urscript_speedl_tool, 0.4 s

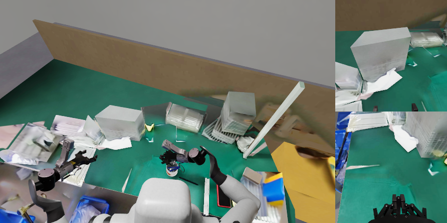R -26 1035 463, -75 61 26, 34 1 94, 8. L -424 933 431, 34 58 74, 92 -3 -40, 71. Camera 1217, 1 78 62, 100 -1 0

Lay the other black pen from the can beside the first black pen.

speedl(in_tool([-0.040, -0.026, -0.054, 0.07, -0.43, -0.12]), a=5) # right
rq_move(255) # right
speedl(in_tool([0.000, 0.000, 0.000, 0.00, 0.00, 0.00]), a=5) # left
rq_move(0) # left
